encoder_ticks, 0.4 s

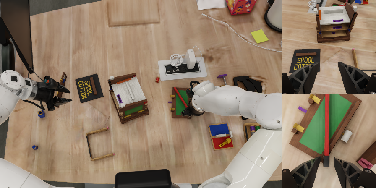R joints -153 50 113 -100 126 32 -12, 398 -254 43, 10 5 -99, 38 -93 -1, 27. L joints 140 41 -101 -76 -80 -15 -60, 459 290 192, 12 -63 -77, -98 -20 0, 35. Camera 16 -1 1169, 40 -2 -91, -7 -100 -1
312,2620,3333,906,3482,2417,1913,27,3639,2511,900,1188,1138,1881,1371,35

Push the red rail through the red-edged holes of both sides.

279,2636,3342,930,3483,2409,1918,0,3639,2511,900,1188,1138,1881,1371,36
